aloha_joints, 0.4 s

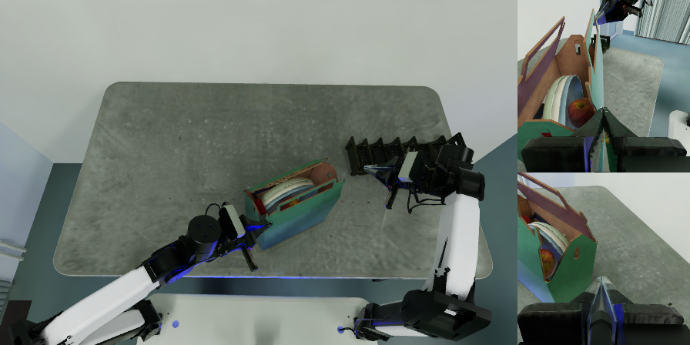R joints -19 90 92 -69 -59 -73, 364 -272 282, 46 74 -50, 88 -46 13, 0. L joints -52 65 53 -10 10 5, 215 -14 269, 42 -84 -36, -89 -45 1, 0. Camera 15 13 959, 44 -1 -90, 2 -100 2
[-0.916, 1.128, 0.931, -0.168, 0.176, 0.089, 0.00, -0.326, 1.567, 1.608, -1.197, -1.032, -1.277, 0.00]

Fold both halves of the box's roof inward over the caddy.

[-0.832, 1.026, 0.959, -0.330, 0.247, 0.131, 0.61, -0.328, 1.581, 1.604, -1.285, -1.055, -1.283, 0.00]
